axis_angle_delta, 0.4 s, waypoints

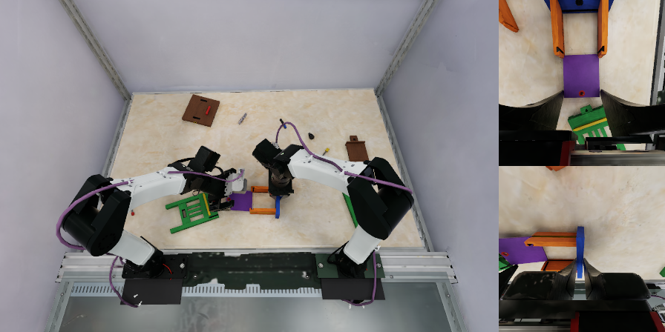R 223 -95 48, 18 0 -98, -4 -100 0, 12. L 221 73 36, -1 -66 -75, -100 4 -2, 77. Camera -108 -19 862, 48 3 -88, 0 -100 -3

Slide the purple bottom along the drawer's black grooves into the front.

right position: 0.0 0.0 0.0; rotation: 0.28 0.08 -0.96 0.2; gripper: 0.1
left position: 0.1 1.1 0.0; rotation: -0.10 -0.26 -0.96 0.2; gripper: 6.5
